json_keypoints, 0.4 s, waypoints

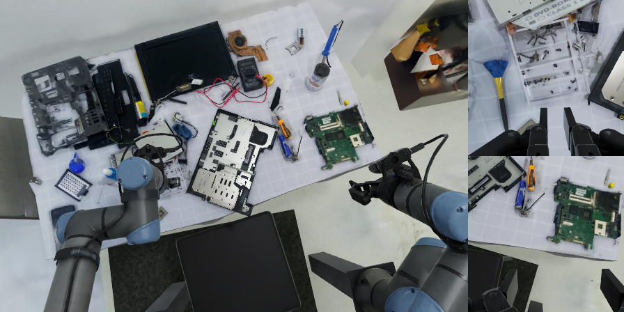R 361 -325 303, 37 5 -93, 28 -96 6, 79. L 462 230 107, 0 0 -100, -8 -100 0, 18. Camera 322 30 1111, 19 -4 -98, -19 -98 0
{"right": {"points": [316.7, -330.5, 414.3, 347.0, -277.2, 299.8, 374.8, -372.3, 306.0]}, "left": {"points": [461.8, 230.3, 227.0, 460.2, 211.5, 107.0, 463.0, 249.0, 107.0]}}

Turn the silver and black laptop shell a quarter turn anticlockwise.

{"right": {"points": [326.5, -246.3, 342.0, 330.9, -198.8, 222.3, 379.7, -279.0, 229.2]}, "left": {"points": [488.0, 113.0, 224.8, 483.0, 94.5, 104.9, 491.0, 131.2, 104.8]}}
